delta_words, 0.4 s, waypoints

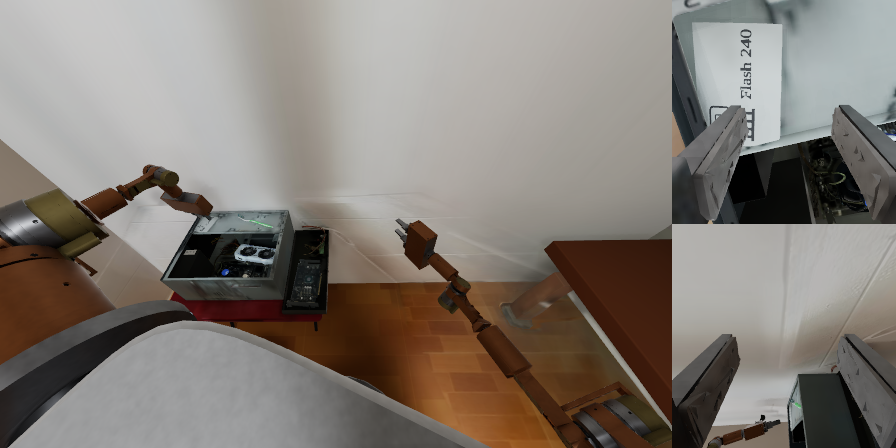R 210 642 552, -46 10 88, 8 99 -7, 44. L -591 679 667, 4 97 22, 97 1 -24, 37. Base. Head 23 49. Camera 919, -3 75 67, 100 4 0

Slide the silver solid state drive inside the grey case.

R right 0 tipaway 0 close 1 L left 17 down 20 away 2 tipnear 1 cw 2 close 1 B500500500 E500500
